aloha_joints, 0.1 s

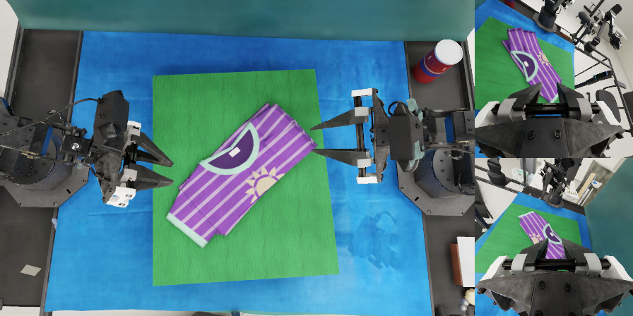R joints -1 -35 50 0 9 -20, 7 -116 269, 2 91 -41, 94 13 31, 28. L joints -9 -37 56 3 13 -31, -49 148 229, -12 -84 -52, -91 -12 40, 30. Camera -157 33 816, 23 -2 -97, 2 -100 2
[-0.153, -0.645, 0.970, 0.045, 0.226, -0.540, 0.53, -0.015, -0.603, 0.875, 0.005, 0.157, -0.350, 0.50]

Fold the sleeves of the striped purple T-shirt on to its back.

[-0.206, -0.544, 0.871, 0.133, 0.384, -0.743, 0.53, -0.029, -0.506, 0.754, -0.011, 0.292, -0.393, 0.50]
